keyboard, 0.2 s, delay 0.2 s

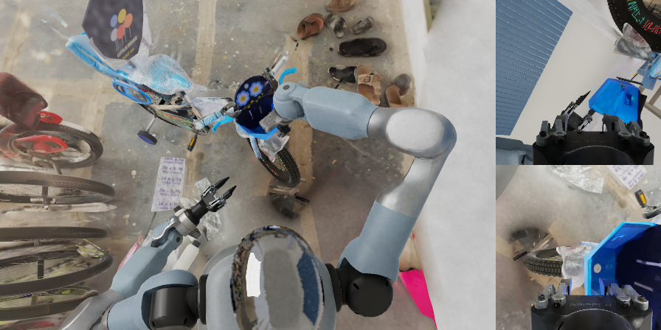R 83 1053 490, -8 98 16, -62 -17 77, 41. L -80 1086 299, 75 -14 64, -51 49 71, 54. Camera 1659, -2 95 32, 100 2 0

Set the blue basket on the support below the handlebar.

R> d5 r37 s9 z9
